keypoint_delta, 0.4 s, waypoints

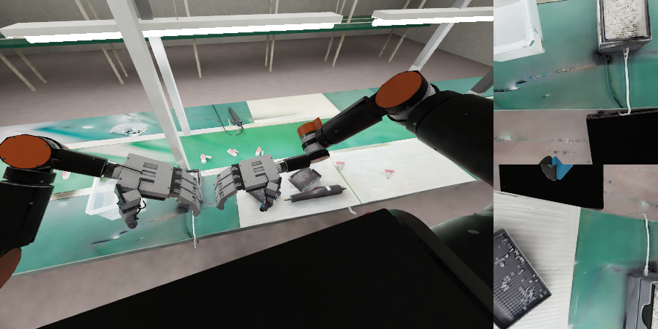R 10 554 291, 0 100 0, 94 0 -34, 115, tips -101 -41 148, -146 -178 140, -117 -193 138, -89 -212 135. L -281 481 218, -49 87 -8, 65 43 62, 143, tips -104 36 147, -156 204 128, -126 221 127, -94 233 127. Base. Head -17 49. Camera 696, 0 76 65, 100 0 0

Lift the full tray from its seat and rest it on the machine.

R501500500494499502502501499t500500500m500501500 L500499499504501505496500500t499499500i499501499m500501500r500500500 B518509503 E500500
